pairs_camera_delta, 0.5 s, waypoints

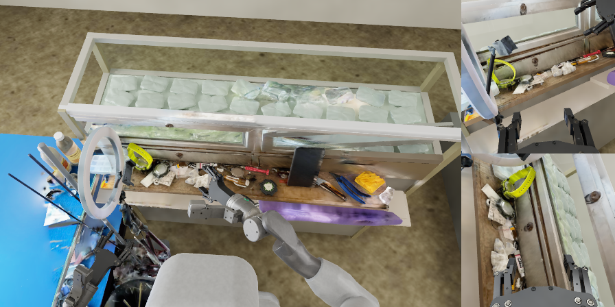R -79 77 1029, -62 -42 66, 17 -90 -41, 66. L -334 260 1032, 47 -77 43, 88 46 -13, 61. Camera 1115, 0 -47 -88

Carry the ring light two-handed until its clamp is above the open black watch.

R: position x=-160 y=-4 z=-4 rotation rx=+18.0 ry=-0.1 rz=-28.5 grip=-1 | L: position x=-75 y=-3 z=-20 rotation rx=+5.4 ry=+2.2 rz=+5.9 grip=-1
